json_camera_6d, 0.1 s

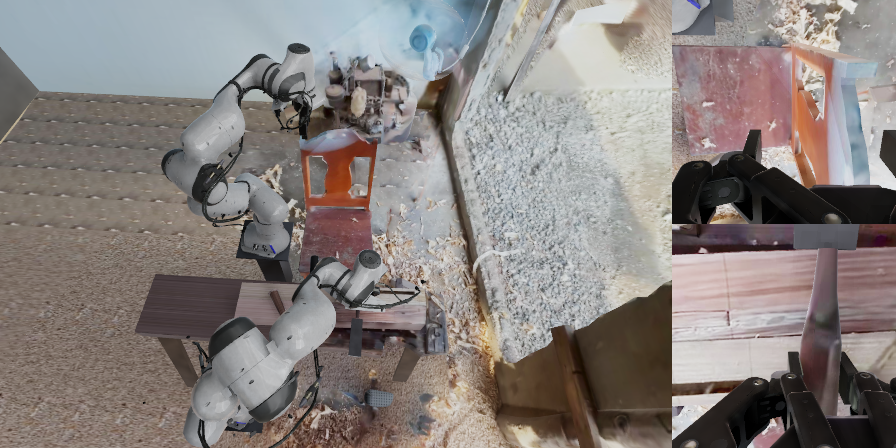R 87 277 1283, -4 51 86, -100 -9 1, 31. L -118 -368 1321, -1 48 88, 7 -87 48, 88. Camera 1391, 0 -51 -86
{"right": {"position": [0.087, 0.277, 1.283], "rotation": [-0.081, 0.856, -0.511, -0.996, -0.090, 0.007], "gripper": 0.031}, "left": {"position": [-0.118, -0.368, 1.321], "rotation": [-0.997, -0.072, 0.023, 0.074, -0.874, 0.480], "gripper": 0.088}}

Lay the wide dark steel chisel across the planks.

{"right": {"position": [0.090, 0.286, 1.294], "rotation": [-0.019, 0.862, -0.507, -1.000, -0.018, 0.008], "gripper": 0.000}, "left": {"position": [-0.118, -0.368, 1.321], "rotation": [-0.997, -0.071, 0.023, 0.074, -0.874, 0.480], "gripper": 0.089}}
